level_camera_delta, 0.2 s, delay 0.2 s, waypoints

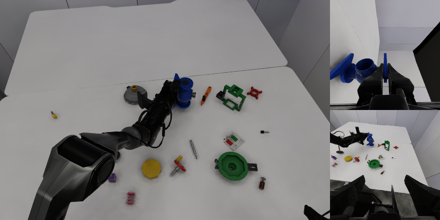R 328 464 123, -19 57 80, 96 -4 26, 100. L 39 566 535, 45 1 89, 1 -100 1, 8. Camera 688, 0 80 60, 100 0 0

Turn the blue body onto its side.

L501512501500500500492
